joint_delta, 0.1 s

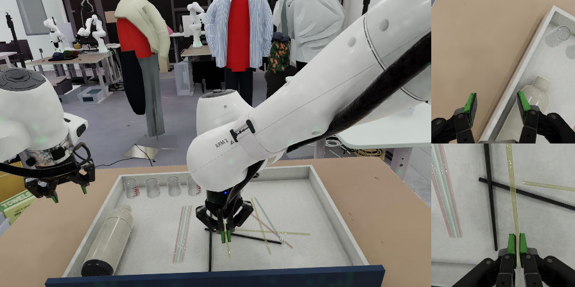R joints 33 9 10 -122 0 129 38, 408 -35 60, -3 1 -100, 11 -99 -1, 4. L joints -50 -29 34 -147 47 131 -76, 469 341 158, 37 20 -91, 49 -87 0, 55. Camera -97 -48 556, 89 4 -45, 1 -100 -7

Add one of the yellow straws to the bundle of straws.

R516551506571489472542496
